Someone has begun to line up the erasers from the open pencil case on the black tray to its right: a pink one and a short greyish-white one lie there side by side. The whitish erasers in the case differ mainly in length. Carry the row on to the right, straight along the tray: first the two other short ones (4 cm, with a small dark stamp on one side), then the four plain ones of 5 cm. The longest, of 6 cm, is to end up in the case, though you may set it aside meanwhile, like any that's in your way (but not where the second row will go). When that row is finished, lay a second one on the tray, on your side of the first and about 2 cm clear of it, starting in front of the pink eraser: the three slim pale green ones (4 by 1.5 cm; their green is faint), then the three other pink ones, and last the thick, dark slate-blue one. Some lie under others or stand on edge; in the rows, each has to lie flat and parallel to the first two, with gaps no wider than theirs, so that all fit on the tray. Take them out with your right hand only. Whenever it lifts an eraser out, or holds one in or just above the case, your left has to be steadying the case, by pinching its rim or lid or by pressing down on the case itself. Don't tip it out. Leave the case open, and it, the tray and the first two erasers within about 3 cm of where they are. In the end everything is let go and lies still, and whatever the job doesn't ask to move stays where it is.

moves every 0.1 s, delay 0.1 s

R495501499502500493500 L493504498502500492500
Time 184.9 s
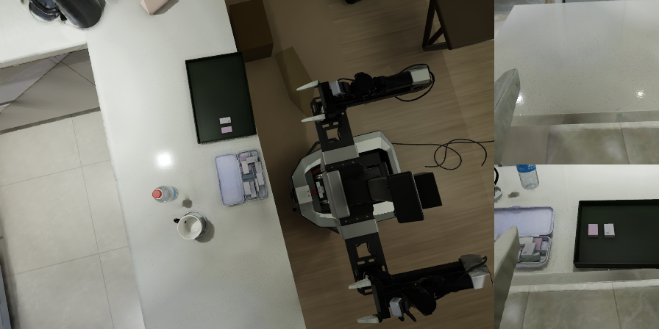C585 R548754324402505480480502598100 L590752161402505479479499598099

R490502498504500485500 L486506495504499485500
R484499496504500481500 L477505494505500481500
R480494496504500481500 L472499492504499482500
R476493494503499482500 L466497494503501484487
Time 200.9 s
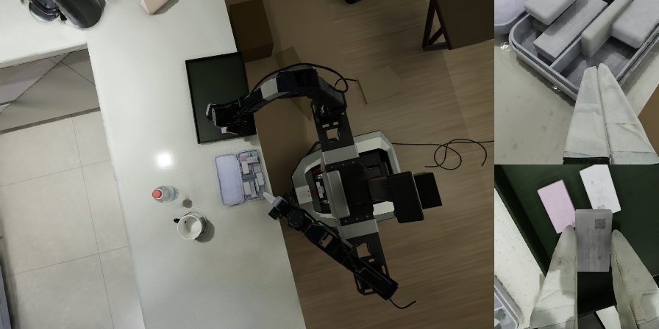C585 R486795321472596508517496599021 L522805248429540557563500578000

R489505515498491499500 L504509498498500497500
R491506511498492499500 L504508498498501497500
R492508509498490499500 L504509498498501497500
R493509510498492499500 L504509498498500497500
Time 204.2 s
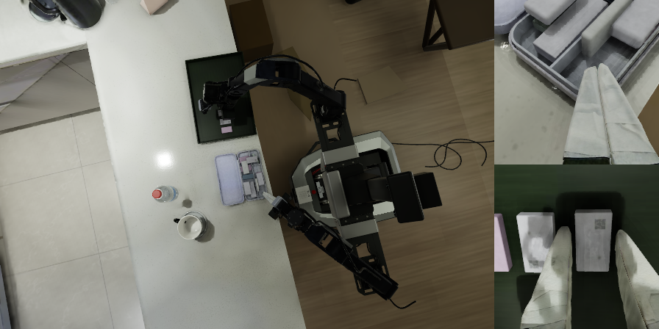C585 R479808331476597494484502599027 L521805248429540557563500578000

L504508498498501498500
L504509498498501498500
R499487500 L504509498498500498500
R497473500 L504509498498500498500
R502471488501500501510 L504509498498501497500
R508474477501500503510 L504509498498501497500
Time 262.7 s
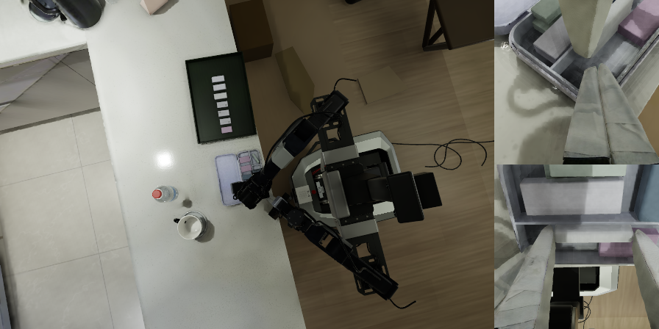C585 R515805257495600498480501598050 L521806248429540557563500578000

R499490498499499499504 L504508498498500498500
R498478496 L504508498
R492472510501506503500 L504508498498501498500
R487470524503512507500 L505508498498501498500
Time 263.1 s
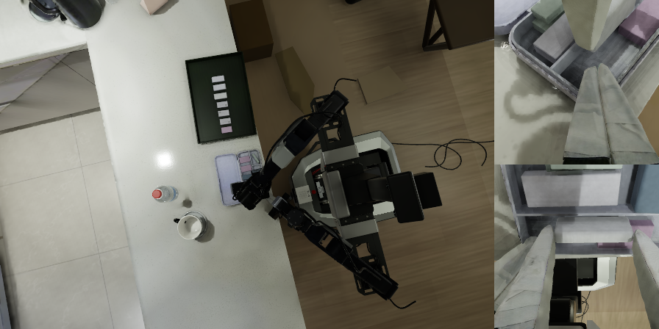C585 R515801257496600500480500598050 L521806248429541557563500578000

R485480536505513508500 L504508498
R487491538505512507500 L504509498498500498500
R490498534504511505500 L504508498498501498500
R491500534504511505500 L504508498498501497500
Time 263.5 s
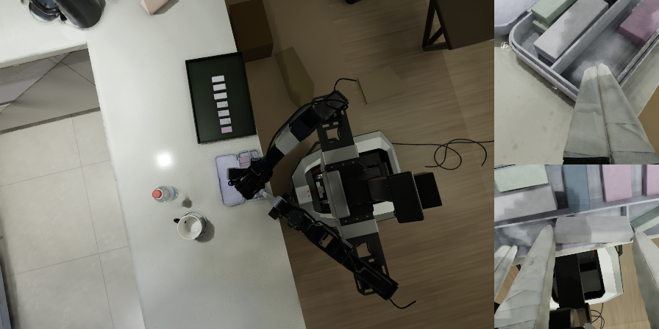C585 R509794269487599506497494600050 L521806248429540557563500578000

R489500536505512506500 L504508498498500497500
R490499534504511506500 L504508498
R489499534504511506500 L504509498498501498500
R488499536505512506500 L504508498
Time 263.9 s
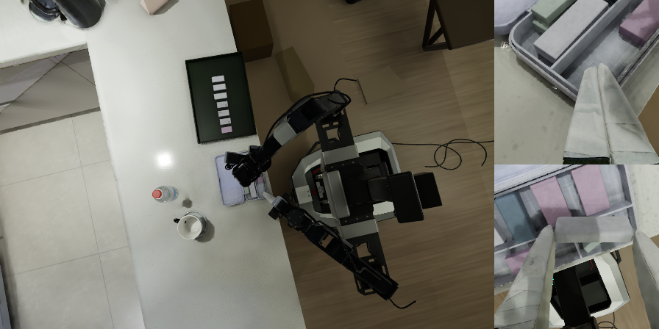C585 R506794282481597514513488598050 L521806248429541557563500578000

R488499533504511506500 L504508498
R488500532504511506500 L504508498498500498500
R488500535505512507500 L504508498498500498500
R489499532505511506500 L504508498498501497500
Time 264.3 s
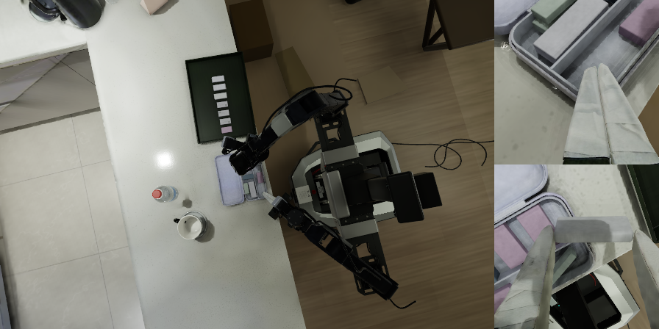C585 R501794295476594523529484594050 L521806248429541557563500578000

R489499533504512506500 L505508498498501497500
R487499534504512506500 L504508498
R489499533504511506500 L504508498
R489499533504512506500 L504508498
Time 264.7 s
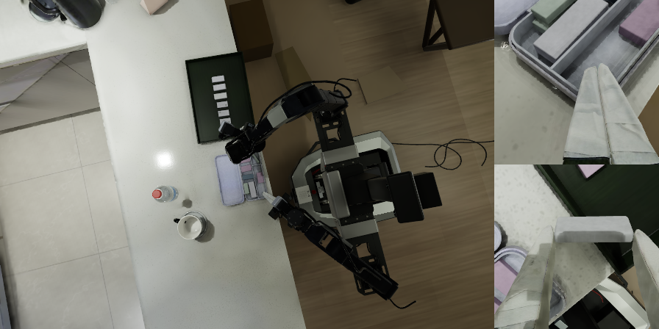C585 R496794308473591533545482588050 L521806248429541557563500578000

R488499535505512506500 L504508498
R488500532504511506500 L504508498
R489500533504512506500 L504508498
R488500535505512506500 L504508498
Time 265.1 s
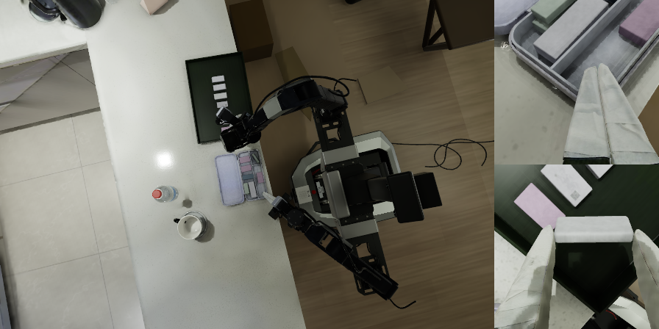C585 R492793320471586541559482579050 L521806248429541557563500578000

R489500532505511506500 L504508498
R489501532504511506500 L504508498
R489500535505512506500 L504508498
R489500533504512505500 L504508498
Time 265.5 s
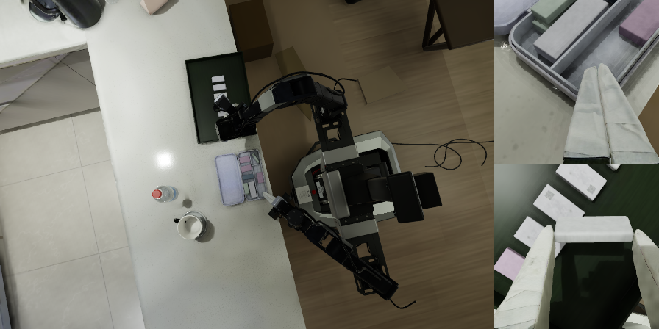C585 R487793332471581551572483568050 L521806248429541557563500578000

R489501533504512505500 L504508498
R486499534505512507500 L504508498
R488499532505511507500 L504508498
R488500532504511506500 L504508498
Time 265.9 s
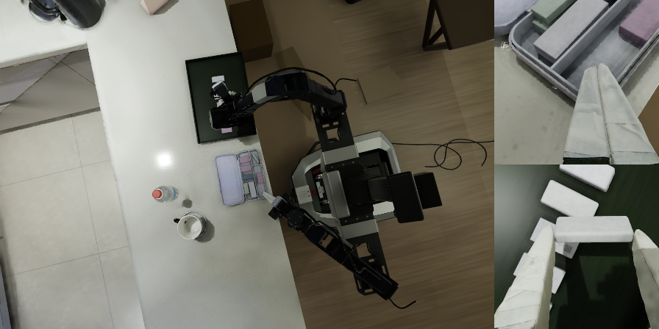C585 R483793345474575560583485554050 L521806248429541557563500578000

R487500534504512507500 L504508498
R488500533504511507500 L504508498
R488501533505512506500 L504508498
R488503533505512506500 L504508498
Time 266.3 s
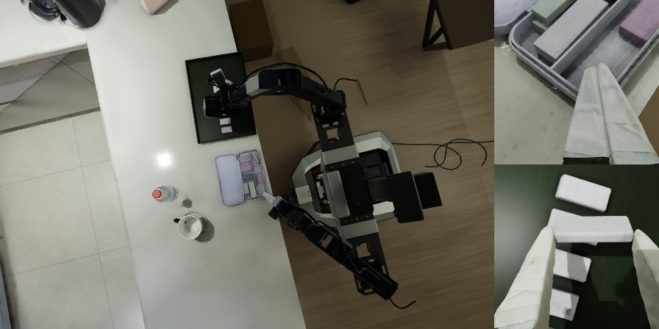C585 R479794358477570568591490540050 L521806248429541557563500578000

R488504531504511506500 L504508498
R491505527504510505500 L504508498
R491506521503508504500 L504508498
R493506516503506503500 L504508498
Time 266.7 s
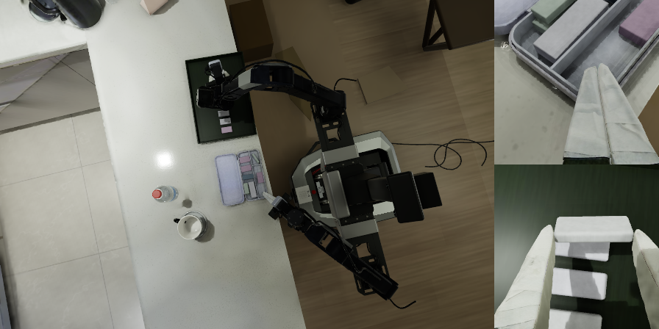C585 R475795368483565574596495527050 L521806248429541557563500578000

R495505514503505503500 L504508498
R496504512502504503500 L504508498
R497504509501503502500 L504508498
R498504507502503502500 L504508498
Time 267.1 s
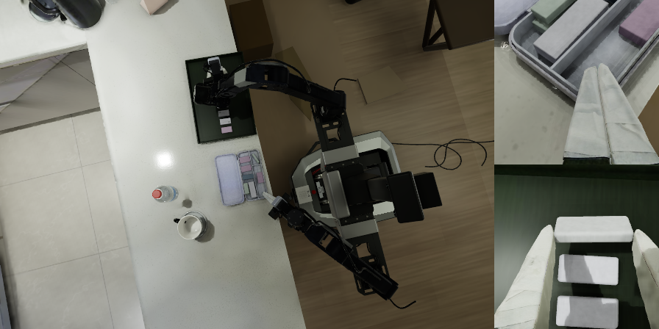C585 R473798373485563576598498521050 L521806248429541557563500578000

R498504506502503502500 L504508498
R498505505501503502500 L504508498
R498505506501504502500 L504508498
R498503505502502501500 L504508498
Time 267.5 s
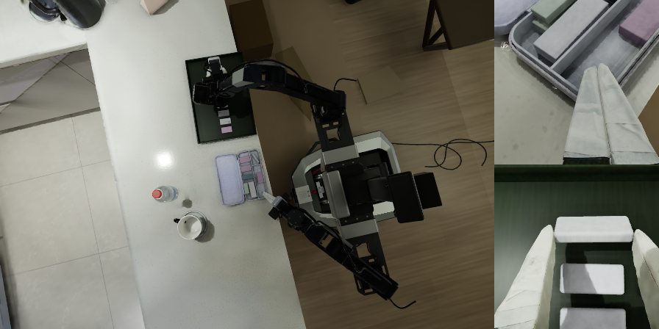C585 R472800375486561578599500517050 L521806248429541557563500578000

R499501503 L504508498
L504508498
R500498502 L504508498
R500498501 L504508498
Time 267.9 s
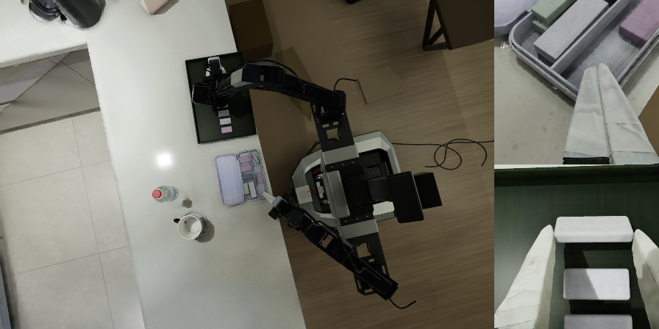C585 R472801375487561578599501516050 L521806248429541557563500578000

L504508498
L504508498
L504508498
R501504501501501500500 L504508498
R501510500503501499500 L504508498
R501511499 L504508498
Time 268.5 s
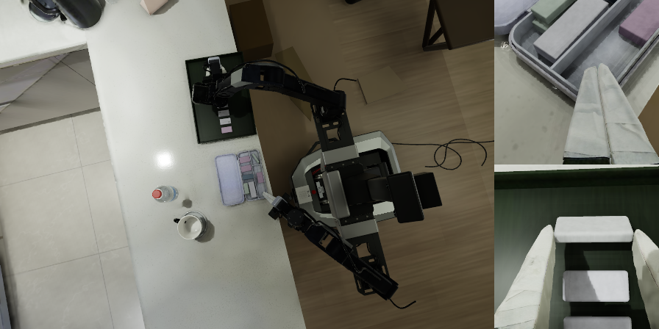C585 R472801376487559580599500515050 L521806248429541557563500578000

R501511499 L504508498
R500507499 L504508498
R499505499 L504508498
R500503499500500501514 L504508498
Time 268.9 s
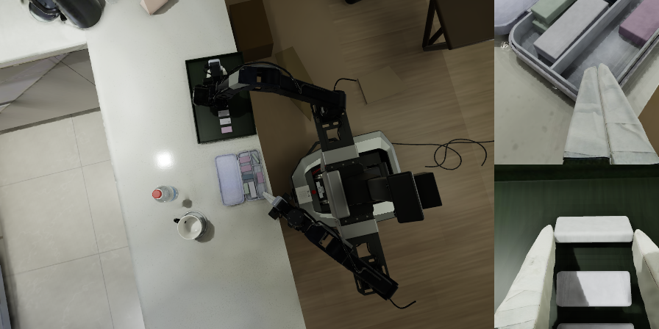C585 R473805376489558580599499515050 L521806248429541557563500578000

R500501499500500501507 L504508498
L504508498
L504508498
L504508498
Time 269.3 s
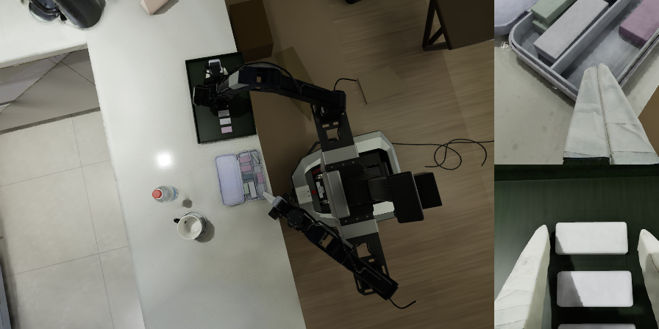C585 R473805376488558580599499515057 L521806248429541557563500578000

L504508498
L504508498
R498487500 L504508498
R497475500 L504508498
R502474487497498499460 L504508498
R507478473494496499460 L504508498
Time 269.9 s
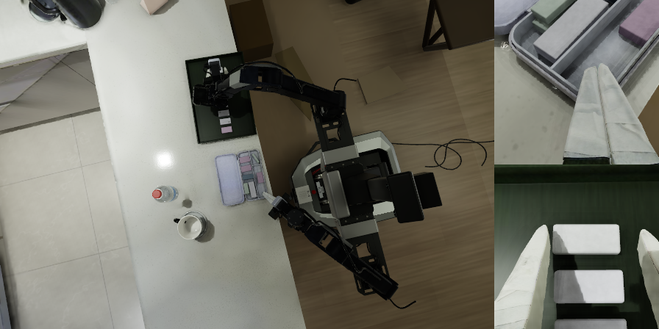C585 R473801375489559580599498515050 L521806248429541557563500578000

R511487467492494498470 L504508498
R514495466492494497489 L504508498
R517499466493495497500 L504508498
R518501465492495496500 L504508498
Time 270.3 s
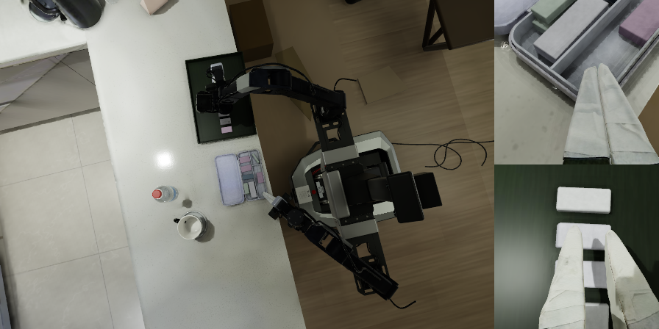C585 R477795364485565574598498521013 L521806248429541557563500578000

R512501475494496497500 L504508498
R511500476495497498500 L504508498
R515502471493497497500 L504508498
R517502464492495496500 L504508498
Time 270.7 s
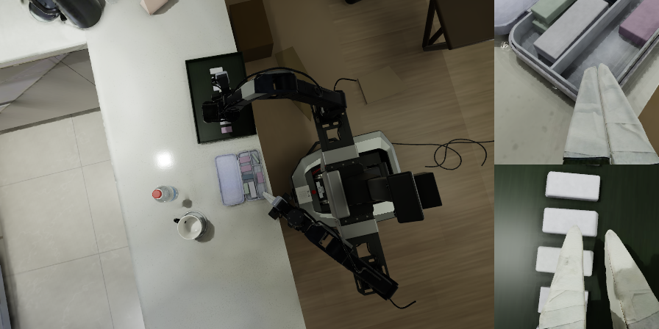C585 R482795353484571569597497525013 L521806248429541557563500578000

R511501475495496498500 L504508498
R511500476495496498500 L504508498
R515502471493496497500 L504508498
R517501464492495496500 L504508498
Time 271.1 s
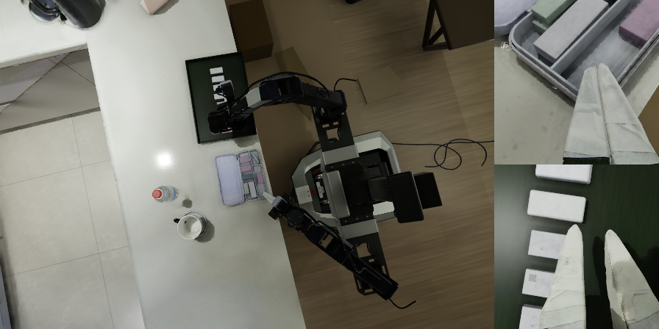C585 R487796343483576563595496531013 L521806248429541557563500578000

R510500476495497497500 L504508498
R510500477495497498500 L504508498
R513501471493496498500 L504508498
R516501463492495497500 L504508498
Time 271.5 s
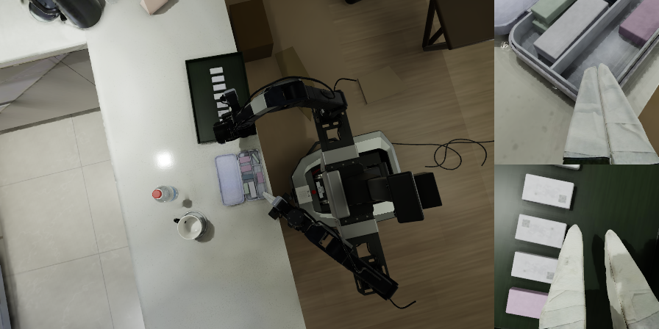C585 R491796332482581556593496535013 L521806248429541557563500578000

R511501476494496497500 L504508498
R511501478495496497500 L504508498
R514500472493497497500 L504508498
R517501463492495496500 L504508498
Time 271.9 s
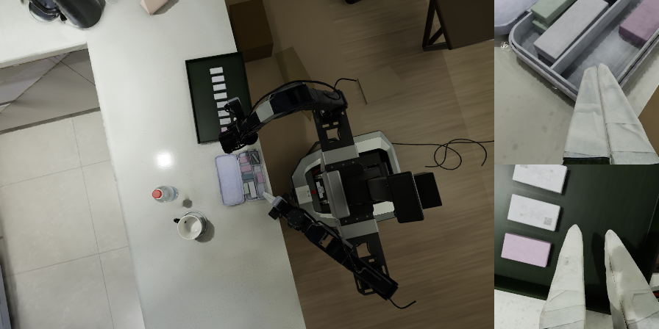C585 R496796322482585549591496540013 L521806248429541557563500578000

R510500476495496498500 L504508498
R510500477495497498500 L504508498
R514500471493497497500 L504508498
R517501463492495496500 L504508498
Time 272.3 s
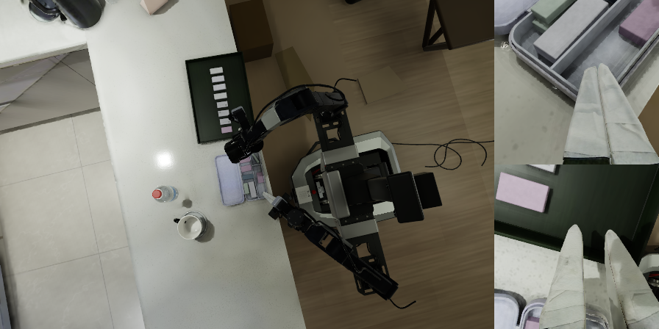C585 R501796311482589542589497545013 L521806248429541557563500578000

R510500475495496498500 L504508498
R509501477495497498500 L504508498
R512503471493497498500 L504508498
R514503467492496497500 L504508498
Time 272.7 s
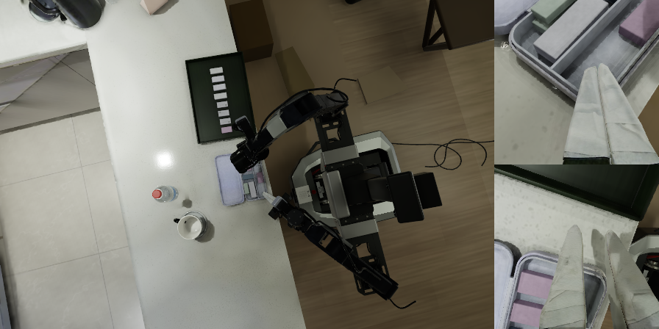C585 R505797301483592535587497549013 L521806248429541557563500578000

R510502477495496498500 L504508498
R507504483496497498500 L504508498
R508506484496498498500 L504508498
R508506483496498498500 L504508498
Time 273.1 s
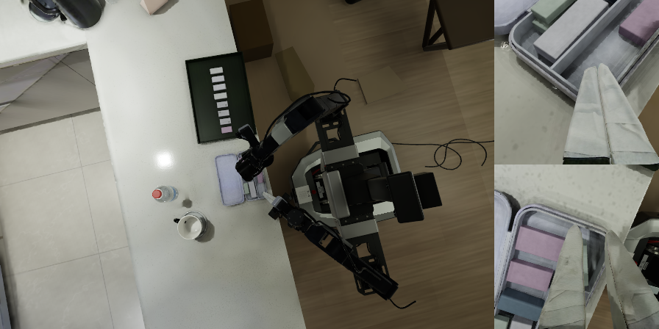C585 R509797293483594528585499553013 L521806248429541557563500578000

R507506485496498498500 L504508498
R506506489497499498500 L504508498
R505506491497499498500 L504508498
R505507492498499498500 L504508498
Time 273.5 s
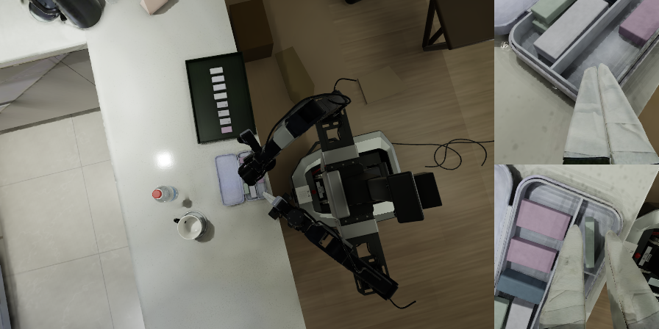C585 R510799288483595524583501555013 L521806248429541557563500578000

R504507494498499498500 L504508498
R504507494498499498500 L504508498
R504506494498499498500 L504508498
R504504495 L504508498
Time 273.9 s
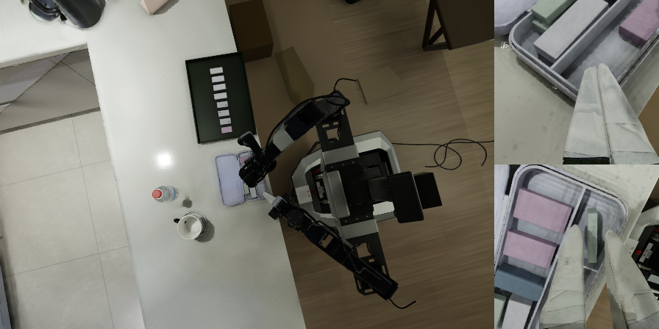C585 R511801286484596523583501556013 L521806248429541557563500578000

R503503497 L504508498
R502502498 L504508498
R502501498 L504508498
R502501499 L504508498
R502501499 L504508498
R502501498 L504508498
R502501498 L504508498
R501501498 L504508498
R502501498 L504508498
R502501499 L504508498
R502501499 L504508498
R502501498 L504508498
R501501498 L504508498
R501501498 L504508498
R502501498 L504508498
R502501498 L504508498
R501501498 L504508498
R501501498 L504508498
R502501498 L504508498
R502501498 L504508498
R501501498 L504508498
R501501498 L504508498
R502501498 L504508498
R502501499 L504508498
R501505499498500499500 L504508498
R501510500497501498500 L504508498
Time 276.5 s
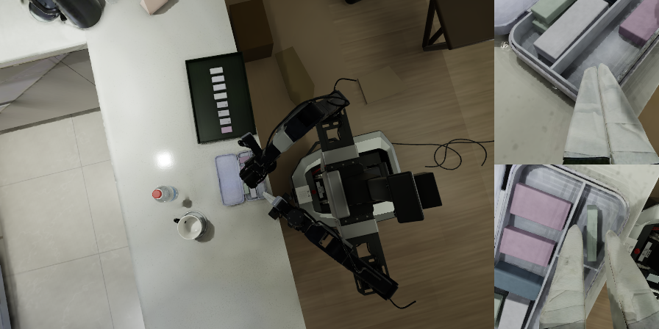C585 R512802285484596522583501556013 L521806248429541557563500578000

R502511501498501498500 L504508498
R502510502 L504508498
R502508500 L504508498
R501507500 L504508498
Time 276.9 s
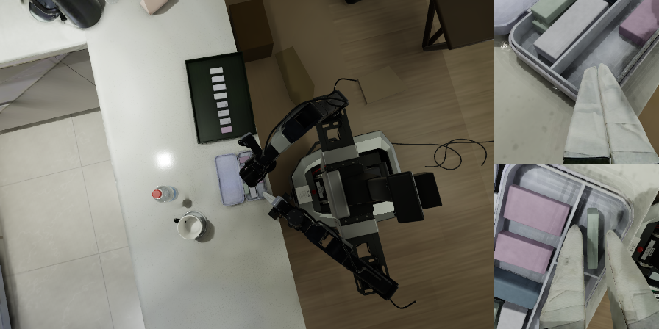C585 R512805285484597521583501556013 L521806248429541557563500578000

R501504500499500498487 L504508498
R501502500499500498487 L504508498
R501501499499500499494 L504508498
R501501499499500499494 L504508498
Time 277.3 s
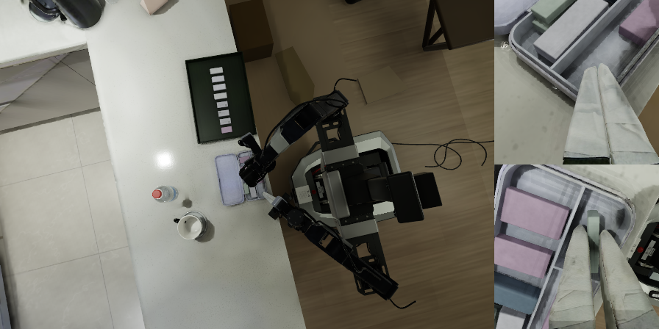C585 R512806285485597521583501555006 L521806248429541557563500578000

R501501499499500499494 L504508498
R500489498 L504508498
R498477498 L504508498
R494476503502493497494 L504508498
R491480508505486497494 L504508498
R492488516508484496494 L504508498
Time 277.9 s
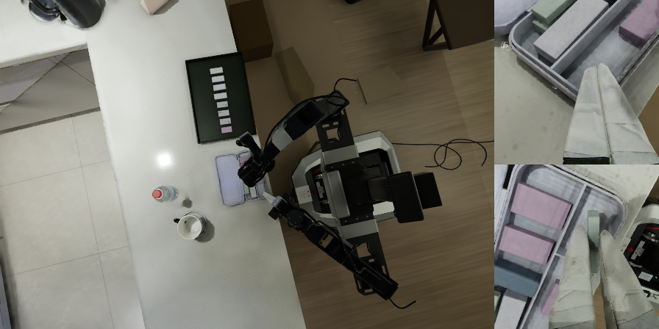C585 R511800286486596523579497562006 L521806248429541557563500578000

R493493520510484496494 L504508498
R492496521510484496494 L504508498
R492497521509484496494 L504508498
R492498521509484496494 L504508498
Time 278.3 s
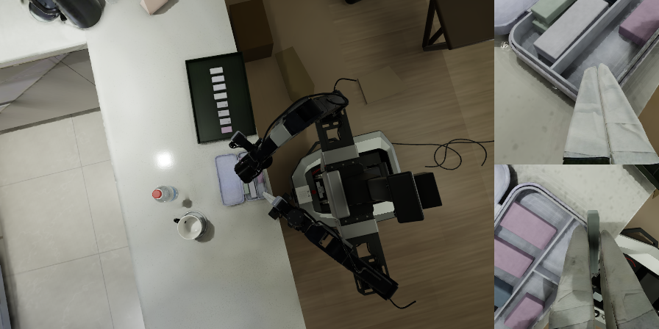C585 R508797294484594532560484578006 L521806248429541557563500578000

R492499521510484497494 L504508498
R492500521510484497494 L504508498
R492501520509484496494 L504508498
R491501521509485496494 L504508498
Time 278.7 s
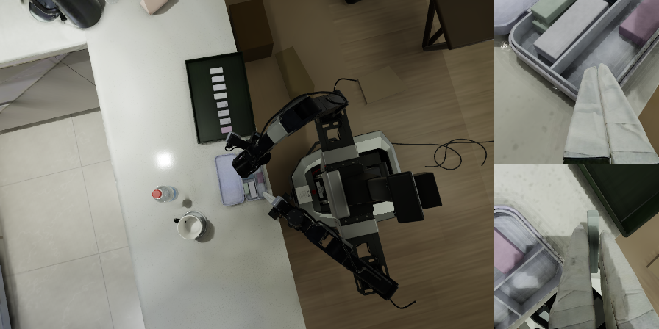C585 R505797302480589541538469587006 L521806248429541557563500578000

R491501521510485496494 L504508498
R492502521510484496494 L504508498
R492503520509484497494 L504508498
R495502513505492498494 L504508498
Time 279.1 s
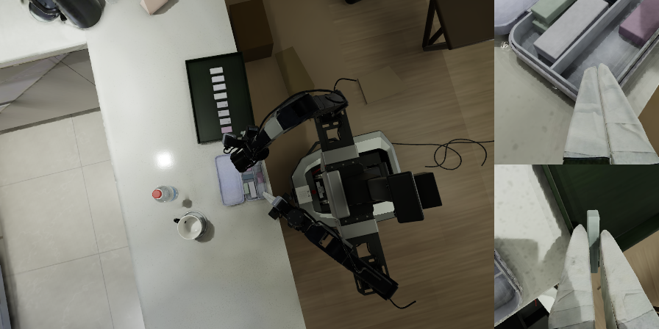C585 R501798309475584547514455588007 L521806248429541557563500578000

R497503511504493498494 L504508498
R495503511506490498494 L504508498
R496504512506491498494 L504508498
R497503509503494498494 L504508498
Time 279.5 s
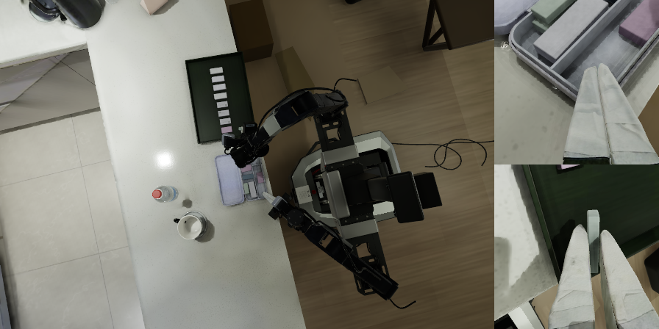C585 R499799313470581550501448585007 L521806248429541557563500578000

R498503507503495499494 L504508498
R498503506503495499494 L504508498
R498505506503494498494 L504508498
R498505507504494498494 L504508498
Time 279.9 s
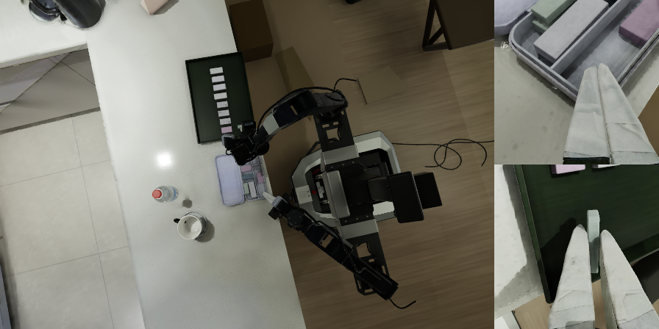C585 R498800316467580551493444583007 L521806248429541557563500578000

R498504507504495499494 L504508498
R499503504502497499494 L504508498
R500501503 L504508498
L504508498
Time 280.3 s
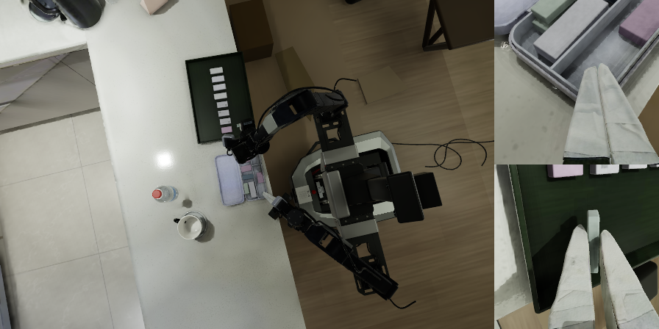C585 R497801317465578552488442580007 L521806248429541557563500578000

L504508498
L504508498
L504508498
L504508498
